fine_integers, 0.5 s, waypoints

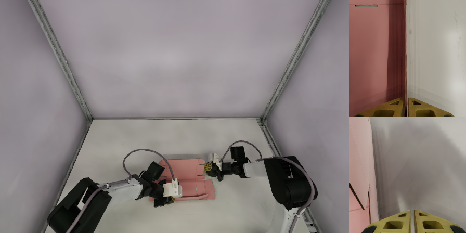R 360 -121 43, 21 88 -43, 97 -23 0, 0. L 224 42 30, 0 -63 -77, -100 -1 1, 1. Camera -73 42 861, 70 -2 -71, -1 -100 1
35965,-12064,4285,-17335,-13734,-10935,0,22417,4182,2960,18368,-18096,6436,143

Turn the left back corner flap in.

30825,-11666,3639,-17723,-13507,-10836,0,22436,4179,2961,18370,-18100,6447,0
